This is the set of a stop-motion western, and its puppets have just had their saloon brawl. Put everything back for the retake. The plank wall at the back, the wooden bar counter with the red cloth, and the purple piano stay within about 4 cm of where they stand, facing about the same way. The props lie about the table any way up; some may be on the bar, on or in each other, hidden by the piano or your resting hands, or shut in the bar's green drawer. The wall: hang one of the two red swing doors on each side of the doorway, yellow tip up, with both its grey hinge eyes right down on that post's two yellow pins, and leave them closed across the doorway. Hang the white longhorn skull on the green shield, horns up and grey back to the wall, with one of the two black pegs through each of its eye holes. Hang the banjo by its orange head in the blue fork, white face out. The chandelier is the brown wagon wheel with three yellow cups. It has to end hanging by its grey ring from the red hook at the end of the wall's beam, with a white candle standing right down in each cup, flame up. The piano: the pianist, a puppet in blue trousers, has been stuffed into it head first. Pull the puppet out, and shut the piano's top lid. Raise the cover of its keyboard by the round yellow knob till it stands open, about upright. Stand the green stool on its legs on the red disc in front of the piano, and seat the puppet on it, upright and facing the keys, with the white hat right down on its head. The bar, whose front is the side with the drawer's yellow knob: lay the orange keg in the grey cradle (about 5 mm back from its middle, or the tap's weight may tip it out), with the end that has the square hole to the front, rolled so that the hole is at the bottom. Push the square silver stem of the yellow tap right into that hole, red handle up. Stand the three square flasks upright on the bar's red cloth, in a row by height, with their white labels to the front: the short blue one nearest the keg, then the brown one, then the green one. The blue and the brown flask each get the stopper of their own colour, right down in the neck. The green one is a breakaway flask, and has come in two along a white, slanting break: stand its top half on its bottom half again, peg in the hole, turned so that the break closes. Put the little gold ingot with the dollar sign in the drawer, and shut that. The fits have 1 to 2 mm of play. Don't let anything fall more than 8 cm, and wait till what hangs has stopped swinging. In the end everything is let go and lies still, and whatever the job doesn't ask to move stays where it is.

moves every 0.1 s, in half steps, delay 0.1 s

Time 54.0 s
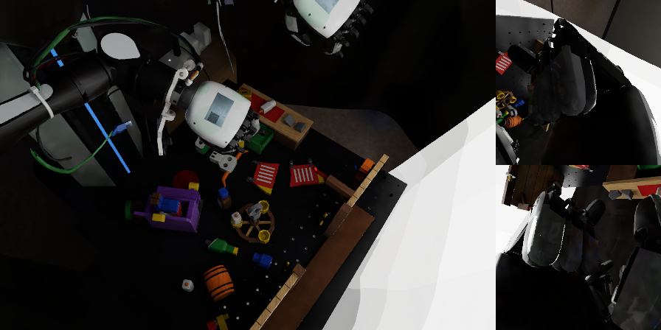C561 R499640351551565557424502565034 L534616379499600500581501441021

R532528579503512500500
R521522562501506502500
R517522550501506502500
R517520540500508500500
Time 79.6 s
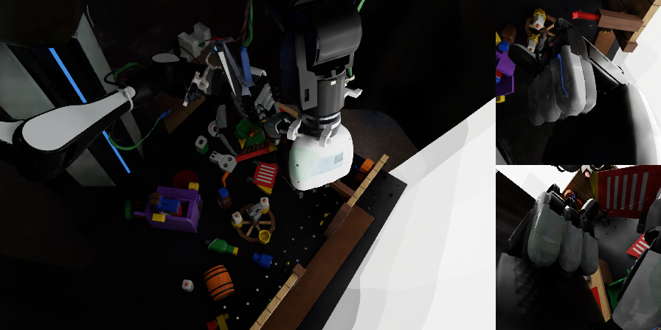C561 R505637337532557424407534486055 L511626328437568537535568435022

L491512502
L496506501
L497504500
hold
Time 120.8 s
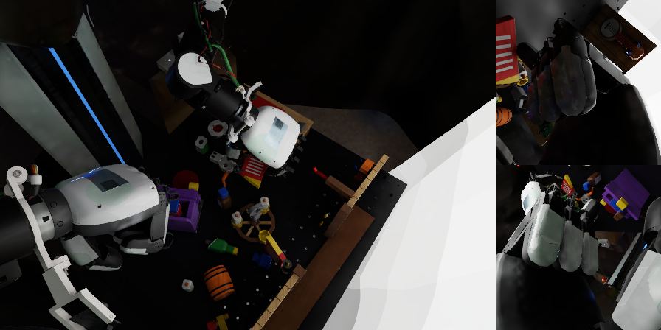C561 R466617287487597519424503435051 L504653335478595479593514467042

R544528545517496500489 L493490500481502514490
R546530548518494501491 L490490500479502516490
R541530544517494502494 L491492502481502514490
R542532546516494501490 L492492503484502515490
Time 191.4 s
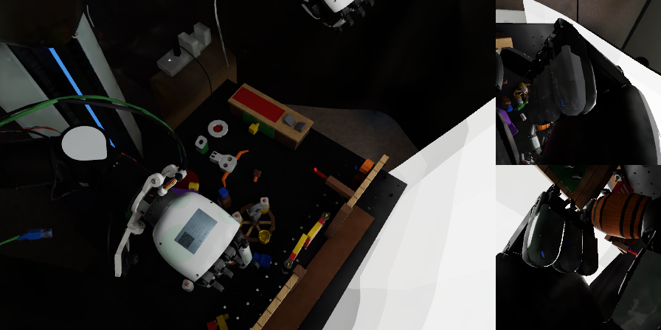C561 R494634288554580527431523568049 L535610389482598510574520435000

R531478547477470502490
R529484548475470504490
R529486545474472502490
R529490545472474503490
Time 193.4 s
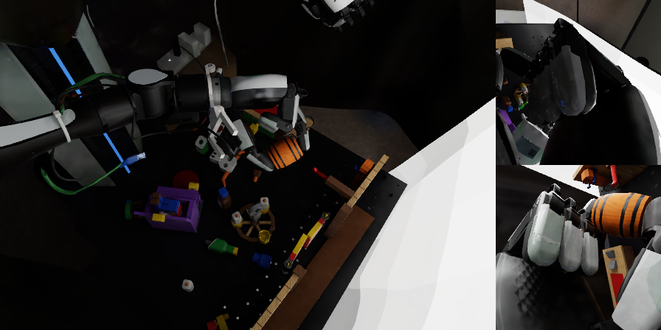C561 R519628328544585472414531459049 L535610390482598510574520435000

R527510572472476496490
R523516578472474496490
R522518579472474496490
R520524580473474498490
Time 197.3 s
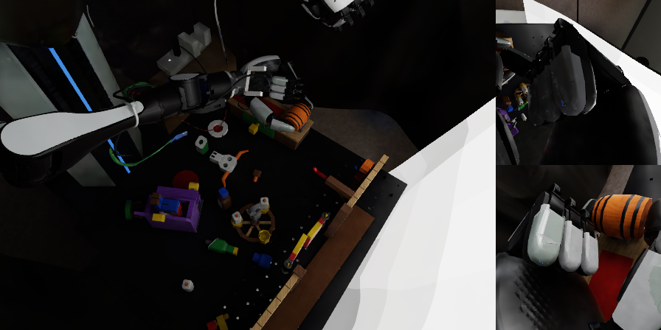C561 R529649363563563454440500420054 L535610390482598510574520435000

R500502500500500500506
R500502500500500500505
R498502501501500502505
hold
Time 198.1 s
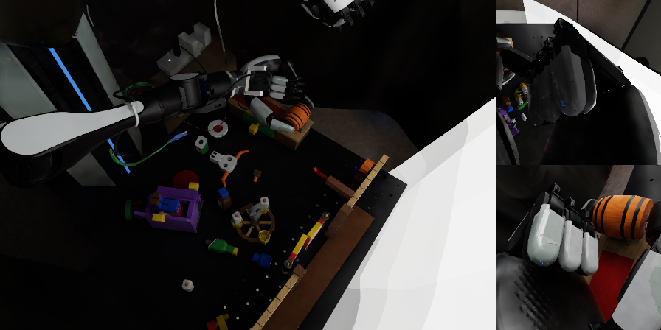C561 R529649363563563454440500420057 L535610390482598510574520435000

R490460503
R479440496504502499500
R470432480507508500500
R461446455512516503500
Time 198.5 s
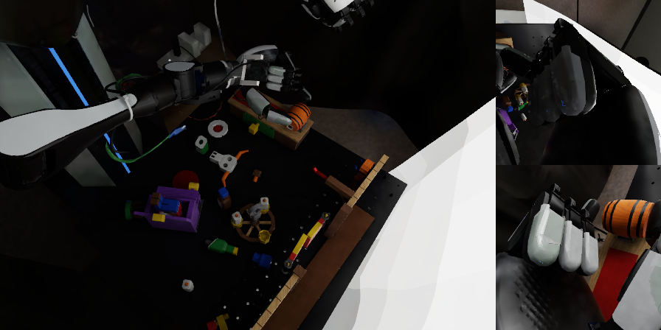C561 R525640363561564454439501421057 L535610390482598510574520435000

R457462437518520504500
R463476438516520505500
R464482432515522506496
R460484430515522506500
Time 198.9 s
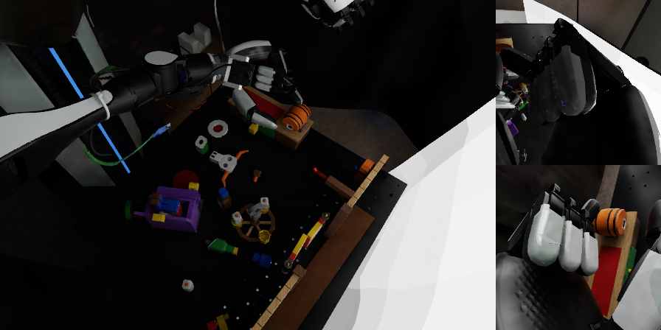C561 R519636354553571454430506429057 L535610390482598510574520435000

R466482438514518505500
R465486434514520505500
R461488429516522505500
R466490435514520505500
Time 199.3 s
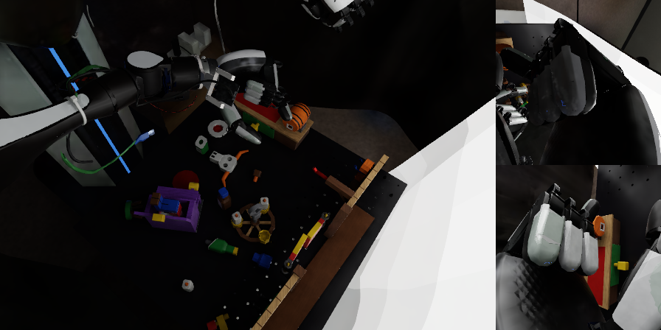C561 R512634344544579457421510439057 L535610390482598510574520435000

R467492433514522505493
R464494429515524506493
R467494437514520505495
R467492433514520505494
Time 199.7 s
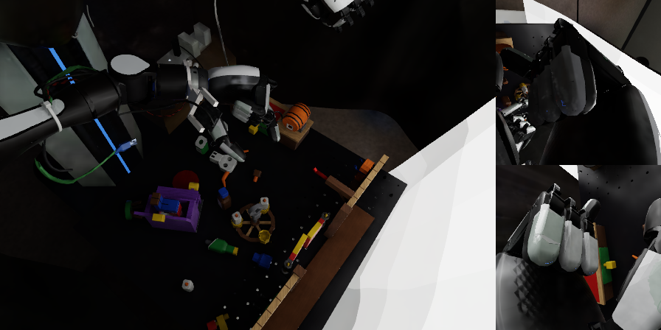C561 R505633331534585461413513453052 L535610390482598510574520435000

R461496429515522506495
R466496435514520505500
R465498434514520505495
R463502431518522507495
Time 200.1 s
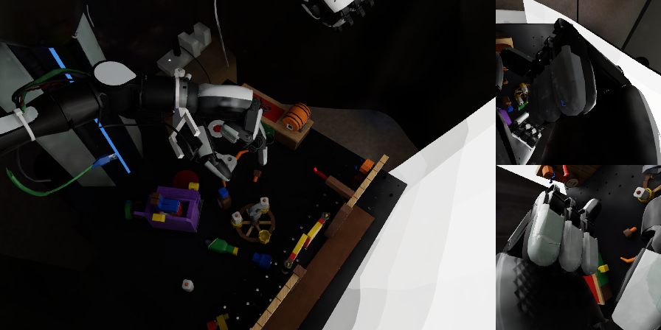C561 R499633322526590465407513465048 L535610390482598510574520435000

R469502439514518505500
R469502436514520505495
R464506432515522506500
R469504439514518505500
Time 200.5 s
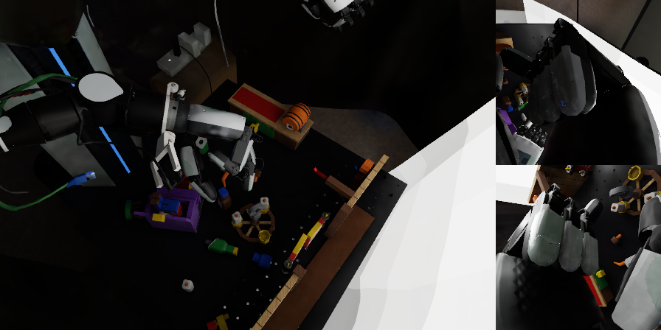C561 R493634312518595473403512478042 L535610390482598510574520435000

R471504439511518504500
R471508442514518505500
R468514441514520505494
R467516437512520506494
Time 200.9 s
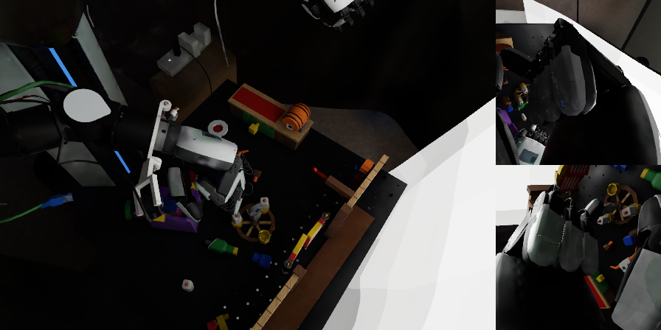C561 R488636302512597481401510490040 L535610390482598510574520435000

R464522432513520508493
R461526429515522506495
R473518448508516504500
R474524449508516504500
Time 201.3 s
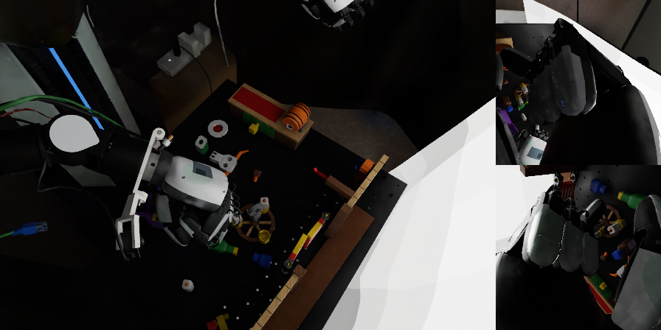C561 R482639292506599489400506503033 L535610390482598510574520435000

R473534451514516505500
R469538449512516506500
R475526456506512505500
R483526470504508505500
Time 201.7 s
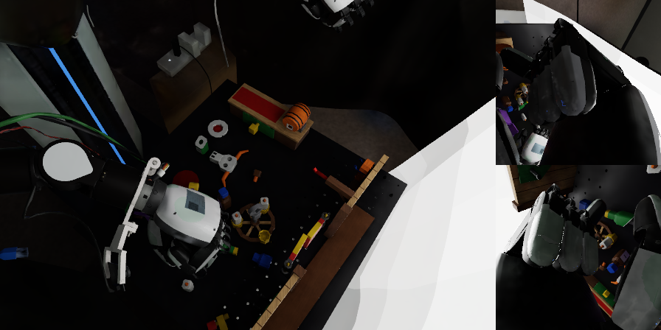C561 R478645284503600497401503513033 L535610390482598510574520435000

R488530481502506503500
R492532486
R492528489502502503500
R494522492
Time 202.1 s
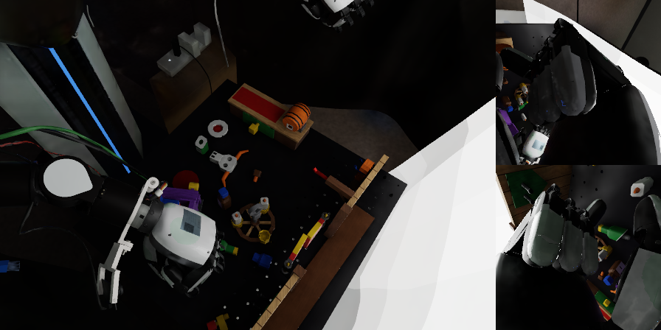C561 R475650280501600498402502517033 L535610390482598510574520435000

R494518492
R495518494501502502500
R495518494
R495516494501502502500
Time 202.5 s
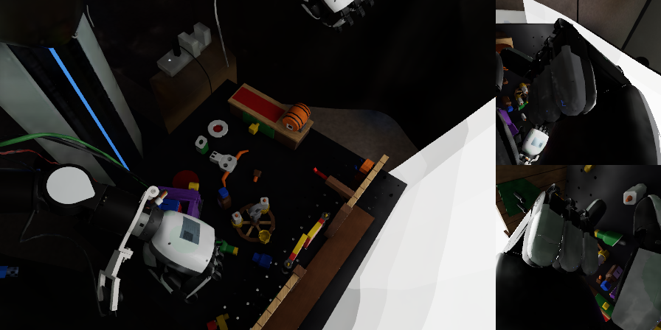C561 R475653279501600500402501519033 L535610390482598510574520435000

R496514495
R498508497
R499504498
hold
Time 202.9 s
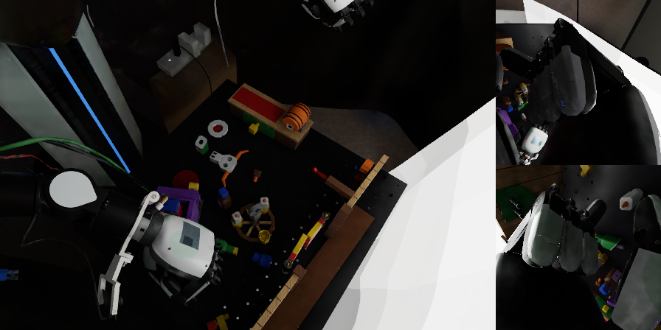C561 R474654278501600500402501520033 L535610390482598510574520435000

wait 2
R500516500
R500526497498498501500
R499530498
R500526500
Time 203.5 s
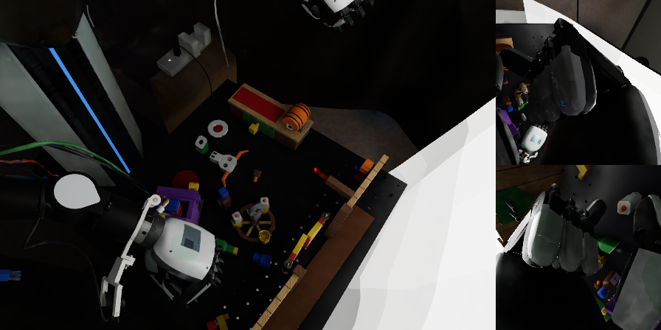C561 R474657277501600500402501519033 L535610390482598510574520435000

R500522500
R499518498
R499516498498500501500
R497516500
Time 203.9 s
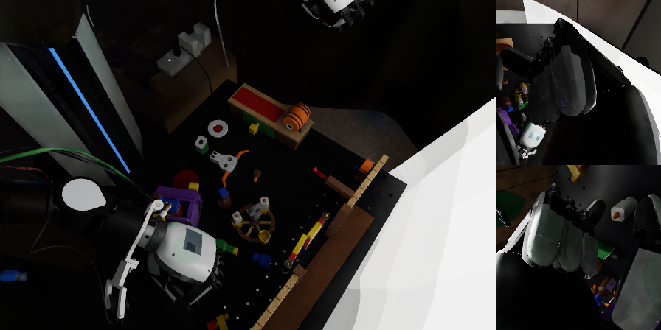C561 R474661277500600499402500519033 L535610390482598510574520435000

R498516501
R498512501
R500504500
hold
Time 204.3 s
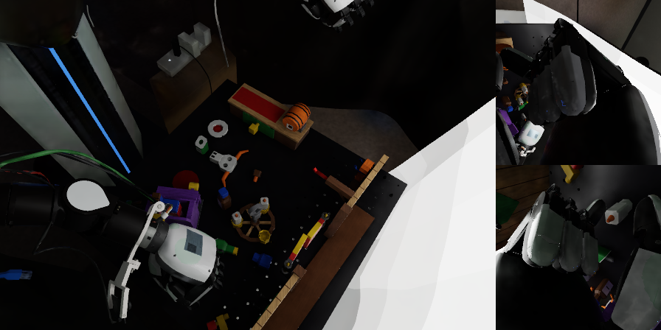C561 R474663278500600499402500518033 L535610390482598510574520435000

hold
hold
R502500499500502500470
R500500500500502500470
R500500500500500500483
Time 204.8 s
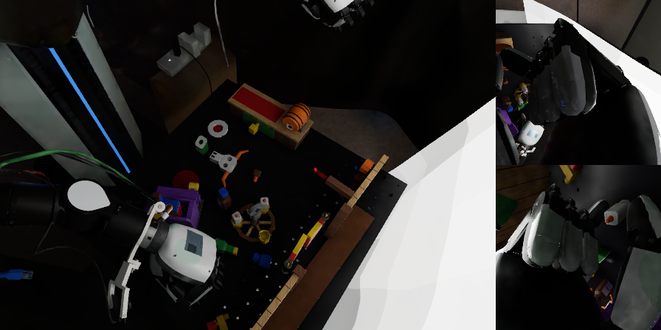C561 R474663277500600499402500519014 L535610390482598510574520435000

R500500500500500500490
R500500500500500500490
R500500500500500500490
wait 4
R500476500
R502452499
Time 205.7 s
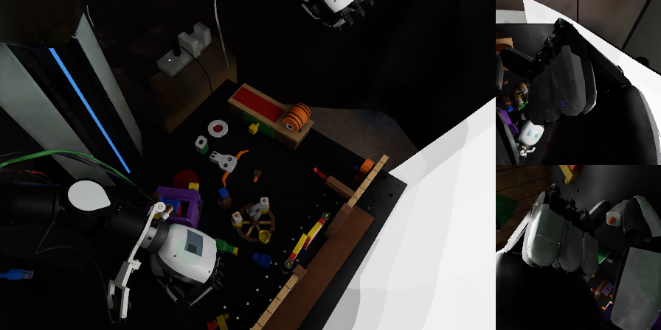C561 R474663277499600499402499519014 L535610390482598510574520435000

R506460501
R504478499
R499494498
hold
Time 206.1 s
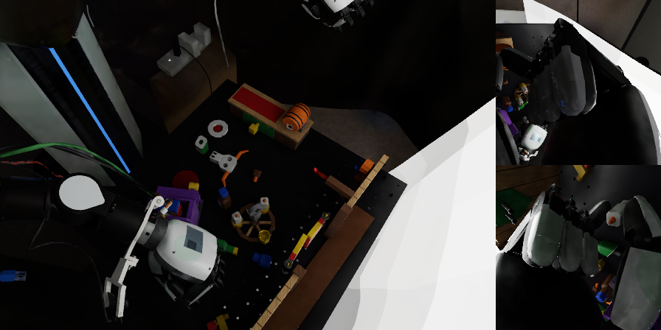C561 R475658277500600499402500519014 L535610390482598510574520435000

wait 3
R518482514502488493490
R538462527505476486490
R554462535505470486490
R557472535504468489490
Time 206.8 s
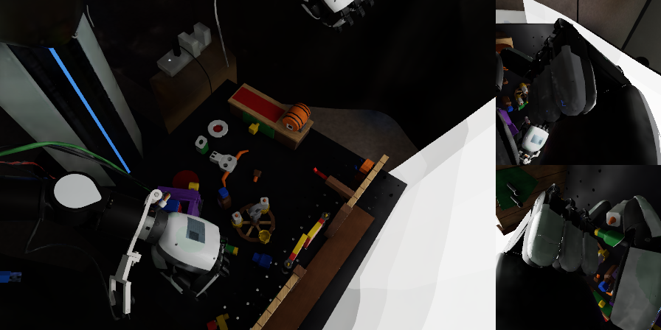C561 R479654281505600501400504509014 L535610390482598510574520435000

R559482535502466493490
R562488539502464496490
R565492543503464498490
R569494545502464499490
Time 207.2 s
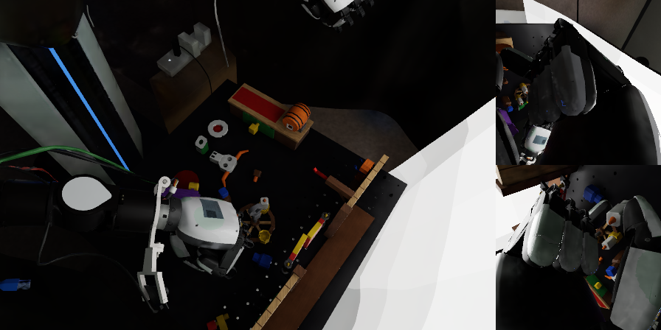C561 R489650287508600504401509486014 L535610390482598510574520435000

R565496543500468503490
R561498541498470504490
R543498527498480501490
R536502528500484503490
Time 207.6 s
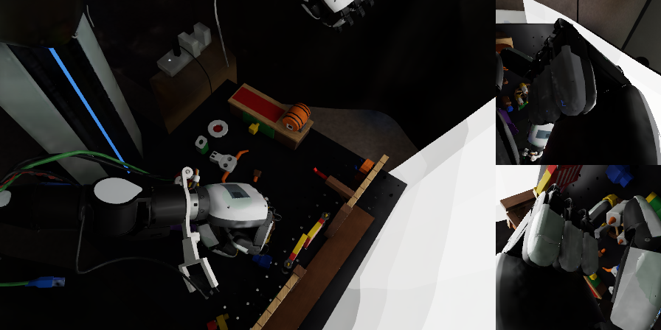C561 R500650294506600505406507466014 L535610390482598510574520435000

R534506525499484506490
R534504522498486504490
R526502518500490503490
R519508518500492503490
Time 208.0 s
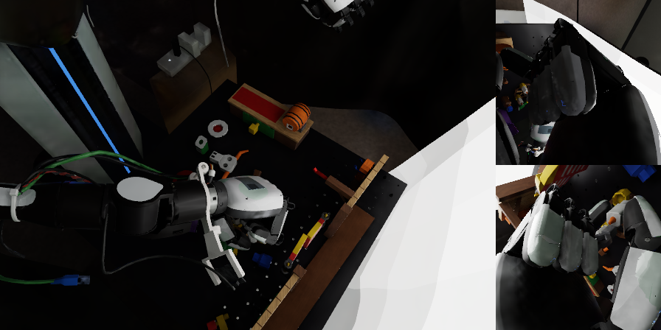C561 R505651297503600504409504458014 L535610390482598510574520435000

R517510512498494504490
R514512509498494504490
R516510511500494503490
R514510512500496503490
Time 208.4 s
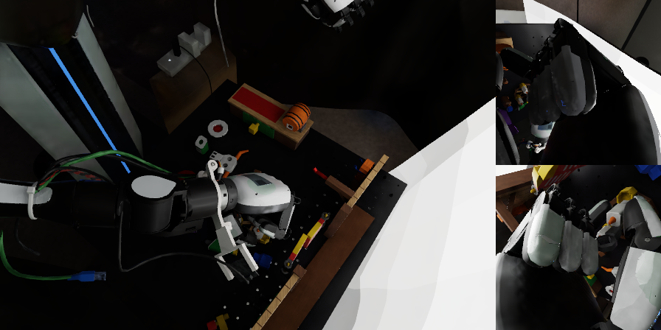C561 R508652299500600503412502453014 L535610390482598510574520435000

R513512510498496504490
R513510510498496504490
R509506508
R505502504
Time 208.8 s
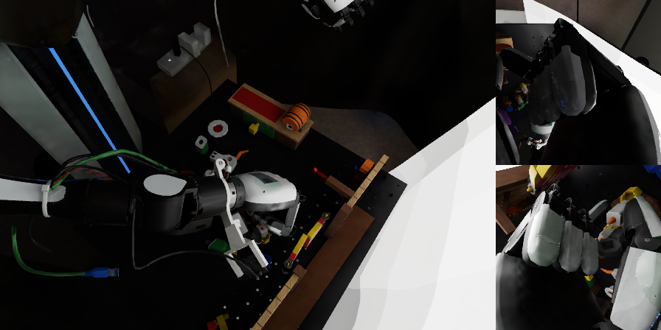C561 R510654300498600502412499452014 L535610390482598510574520435000

hold
hold
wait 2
R503506500
R504512499
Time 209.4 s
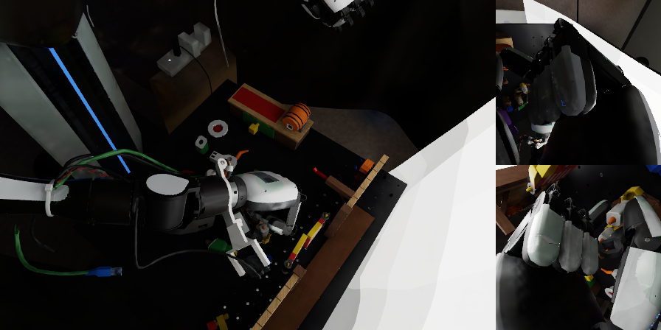C561 R510654300498600502413499451014 L535610390482598510574520435000

R502512499
R502514499
R503516500
R500512500
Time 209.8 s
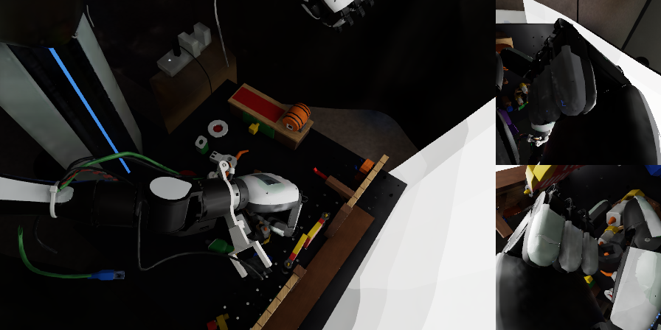C561 R511656300498600502413500451014 L535610390482598510574520435000

R498506501
hold
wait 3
R500506500
R500512500
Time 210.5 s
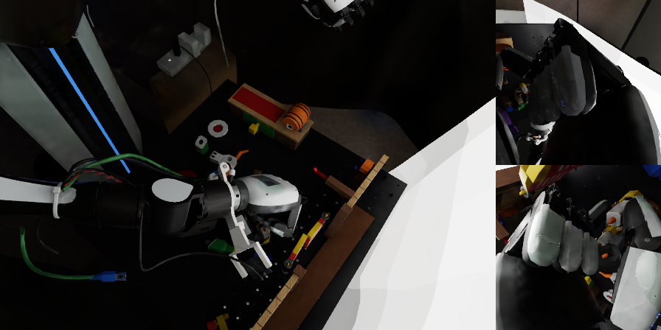C561 R511657300498600502413499451014 L535610390482598510574520435000

R500514500498500501490
R500516500
R501514502
R500514500
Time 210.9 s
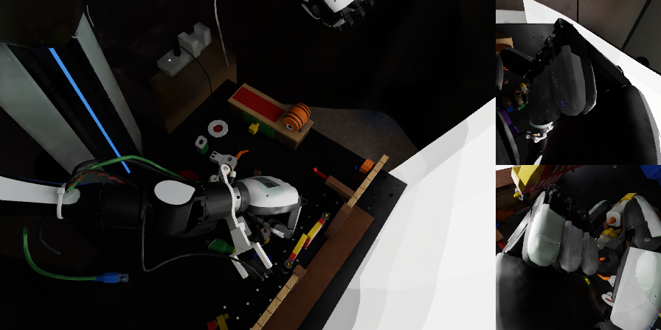C561 R511659300498600502413499451014 L535610390482598510574520435000

R500510500
R499504498
hold
hold
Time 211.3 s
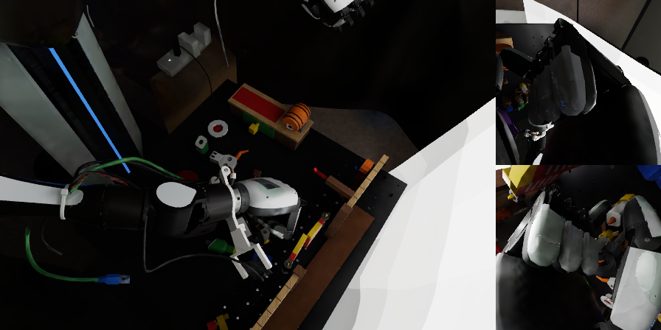C561 R511661300497600502413499451014 L535610390482598510574520435000

hold
R500500500500500500518
R500500500500500500518
R500500500500500500514
R500500500500500500509
R500500500500500500507
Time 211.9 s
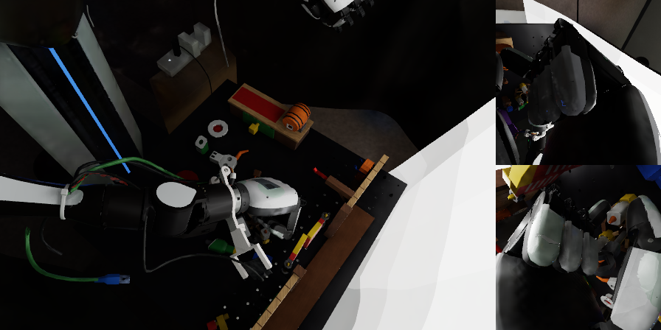C561 R511661300497600502413499451019 L535610390482598510574520435000

R500500500500500500506
R500500500500500500505
R500500500500500500505
R500500500500500500505
R500500500500500500505
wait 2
R493486510
R484472519
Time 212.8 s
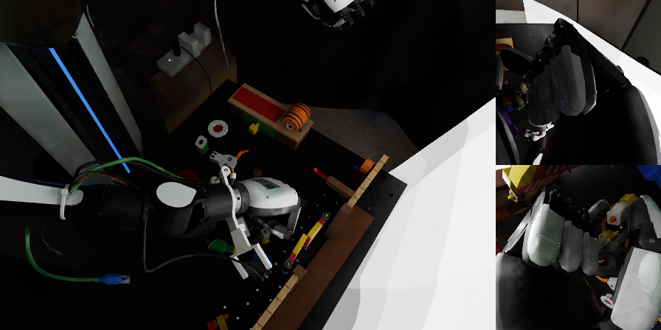C561 R510661300497600502413498452022 L535610390482598510574520435000

R484450525
R485438524
R491424512496498495500
R497414502495496494500
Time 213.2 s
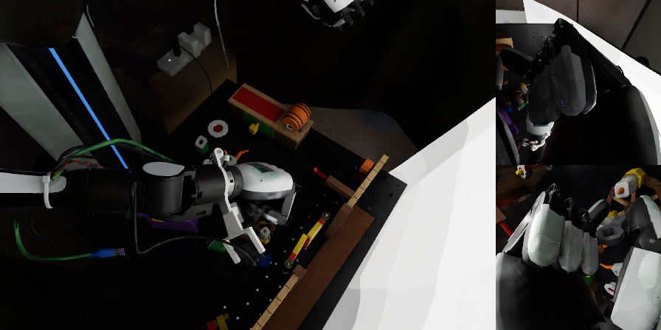C561 R507653305496600502413497452022 L535610390482598510574520435000

R508402491489492486494
R516396481484490482494
R523432470483488478487
R528470464482488476489
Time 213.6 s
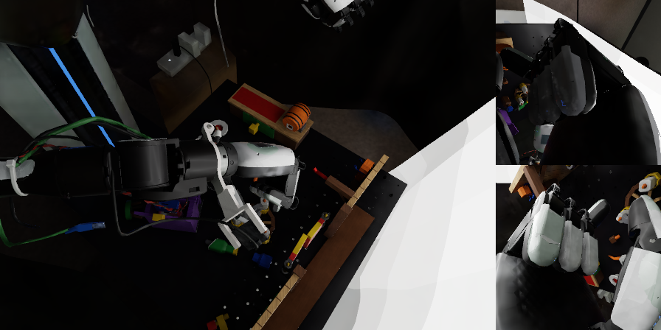C561 R510635303507600493416502446020 L535610390482598510574520435000

R522518463485494484490
R519542468490496490500
R510536480495498496500
R506534488497500500496
